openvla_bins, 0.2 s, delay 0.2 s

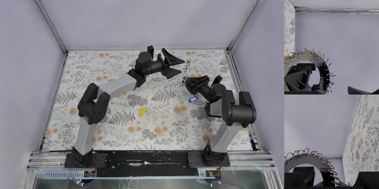R 230 -76 985, -57 -70 44, 2 53 85, 29. L 187 -132 878, 94 -29 18, 1 -51 -86, 74. Camera 974, -2 -50 -87

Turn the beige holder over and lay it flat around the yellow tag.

123 129 127 128 126 124 0 128 128 128 128 128 128 255
